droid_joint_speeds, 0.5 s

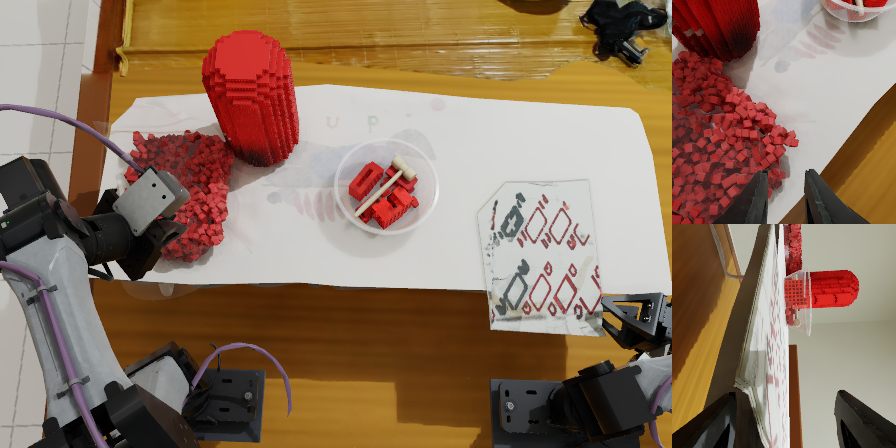R joints -68 151 63 -89 -42 94, 152 -345 13, 34 94 -3, 5 2 100, 50. L joints 33 63 50 -69 39 77, 210 287 173, 44 -47 -77, -72 -69 1, 19. Camera -47 50 933, 33 2 -94, 4 -100 -1

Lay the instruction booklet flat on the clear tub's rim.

[0.08, -0.03, -0.14, 0.13, -0.07, 0.01, 0.44, 0.00, 0.00, 0.00, 0.00, 0.00, 0.00, 0.79]
